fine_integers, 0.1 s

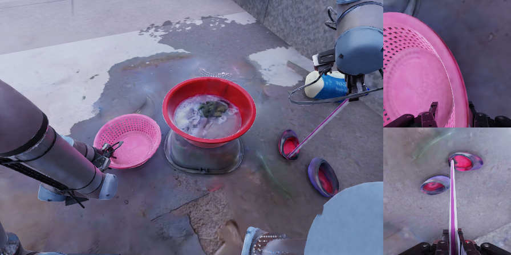R 440 -462 481, -1 -48 -88, 98 -19 10, 13. L 433 367 87, 34 -15 -93, -85 38 -37, 45. Camera -2 0 883, 62 1 -78, 1 -100 -1
43992,-46246,48063,21191,17028,-4445,1348,43328,36678,8709,-15732,24360,-4680,4453

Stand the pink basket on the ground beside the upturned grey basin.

38282,-45673,48161,20408,17883,-4580,25,41390,37543,13681,-15759,24368,-4664,4540
